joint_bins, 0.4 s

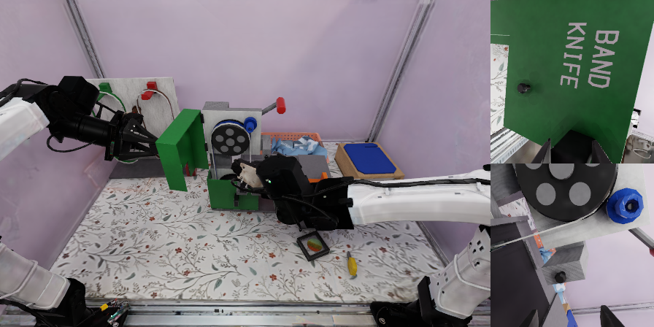R joints 71 94 67 -1 61 -50, 286 -62 263, 98 9 -19, 21 -26 94, 49. L joints -4 84 89 -71 62 -29, 277 229 326, 12 -90 -43, 7 -42 90, 35. Camera -174 6 647, 77 1 -64, 0 -100 -1

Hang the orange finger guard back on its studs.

118 128 136 59 129 226 134 128 128 128 128 128 128 80
